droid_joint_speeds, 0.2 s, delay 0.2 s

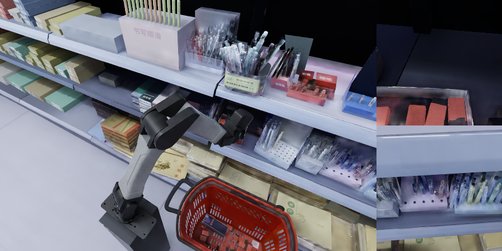R joints 0 72 72 -40 1 0, 341 -313 811, 76 -3 -65, -2 -100 2, 73. L joints -26 122 72 19 -32 -18, 514 141 615, 88 16 -44, 18 -98 0, 33. Camera -102 -9 1287, 57 37 -73, 53 -85 -1

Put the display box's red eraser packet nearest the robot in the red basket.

[0.00, 0.00, 0.00, 0.00, 0.00, 0.00, 0.01, 0.02, 0.06, 0.05, -0.03, 0.02, 0.00, 0.56]
